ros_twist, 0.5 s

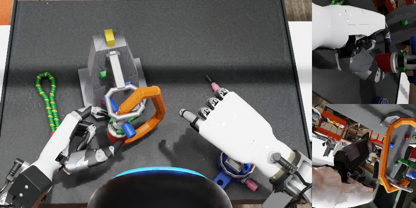R 283 -60 190, 51 59 -63, 24 60 76, 24, tips 5 81 182, -5 123 179, -14 82 116, -32 84 115, -51 89 116. L 280 61 147, 22 -97 -1, -97 -22 -3, 36, tips -3 -71 184, -12 -125 180, -21 -81 116, -38 -83 114, -56 -87 113. Camera 2 17 861, 42 -3 -91, -1 -100 3

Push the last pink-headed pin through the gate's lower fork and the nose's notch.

right_twist: {linear: {x: 0.018, y: -0.013, z: -0.017}, angular: {x: 0.11, y: 0.13, z: -0.23}}
right_gripper: {position: 0.030}
right_thumb: {thumb_x: 0.000, thumb_y: 0.000, thumb_z: 0.000}
right_index: {index_x: 0.000, index_y: 0.000, index_z: 0.000}
right_middle: {middle_x: 0.000, middle_y: 0.000, middle_z: 0.000}
right_ring: {ring_x: 0.000, ring_y: 0.000, ring_z: 0.000}
right_little: {little_x: 0.000, little_y: 0.000, little_z: 0.000}
left_twist: {linear: {x: 0.004, y: 0.000, z: 0.000}, angular: {x: -0.01, y: -0.04, z: -0.03}}
left_gripper: {position: 0.000}
left_thumb: {thumb_x: 0.000, thumb_y: 0.000, thumb_z: 0.000}
left_index: {index_x: 0.000, index_y: 0.000, index_z: 0.000}
left_middle: {middle_x: 0.000, middle_y: 0.000, middle_z: 0.000}
left_ring: {ring_x: 0.000, ring_y: 0.000, ring_z: 0.000}
left_little: {little_x: 0.000, little_y: 0.000, little_z: 0.000}
